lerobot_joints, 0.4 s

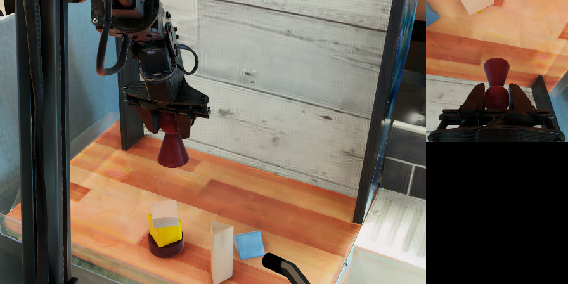R joints 25 23 11 -5 33 15, 370 165 111, 34 9 -94, -24 97 0, 30. Camera -142 -185 513, 71 41 -57, 50 -87 0
{"j1.pos": 25.5, "j2.pos": 23.5, "j3.pos": 11.2, "j4.pos": -5.0, "j5.pos": 33.2, "j6.pos": 15.3, "grip.pos": 54}

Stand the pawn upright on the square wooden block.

{"j1.pos": 23.9, "j2.pos": 10.5, "j3.pos": 25.0, "j4.pos": -0.7, "j5.pos": 30.7, "j6.pos": 6.3, "grip.pos": 0}
